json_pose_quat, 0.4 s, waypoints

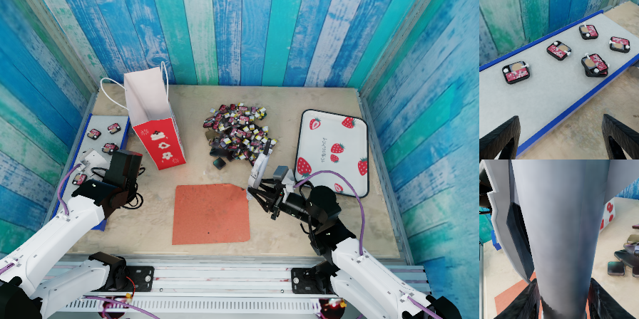R 222 -87 192, 48 87 -10, 84 -49 -22, 32. L 278 354 144, 55 63 -55, 79 -61 8, 62. Camera -45 -38 839, 47 -1 -88, 1 -100 2
{"right": {"position": [0.222, -0.087, 0.192], "rotation": [0.404, -0.678, -0.304, -0.533], "gripper": 0.032}, "left": {"position": [0.278, 0.354, 0.144], "rotation": [0.176, -0.783, -0.403, -0.440], "gripper": 0.062}}

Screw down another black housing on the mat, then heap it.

{"right": {"position": [0.221, -0.087, 0.192], "gripper": 0.000}, "left": {"position": [0.295, 0.439, 0.136], "rotation": [0.272, -0.691, -0.516, -0.426]}}
